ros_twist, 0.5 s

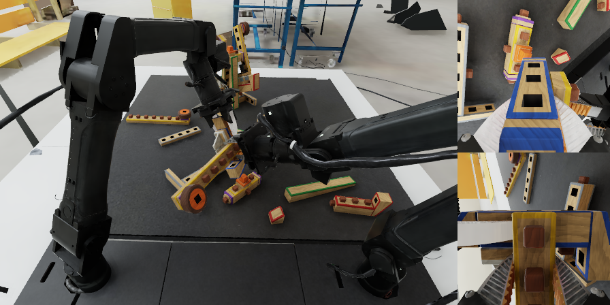R 250 -6 179, 62 61 -50, -29 -41 -86, 31. L 302 18 191, -29 -41 -86, -44 -75 50, 31. Camera -218 11 557, 77 0 -64, 1 -100 1

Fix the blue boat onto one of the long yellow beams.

right_twist: {linear: {x: -0.001, y: 0.001, z: 0.000}, angular: {x: 0.01, y: 0.01, z: -0.01}}
right_gripper: {position: 0.020}
left_twist: {linear: {x: -0.002, y: -0.003, z: 0.001}, angular: {x: -0.01, y: 0.00, z: 0.00}}
left_gripper: {position: 0.020}
